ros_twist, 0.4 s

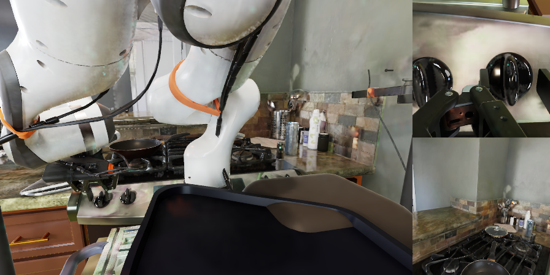R 150 299 0, 32 -1 -95, 4 100 0, 45. Camera -488 90 295, 96 -18 -20, -18 -98 -2

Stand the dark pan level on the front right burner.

twist: {linear: {x: -0.008, y: -0.001, z: 0.059}, angular: {x: 0.00, y: 0.00, z: -0.01}}
gripper: {position: 0.045}
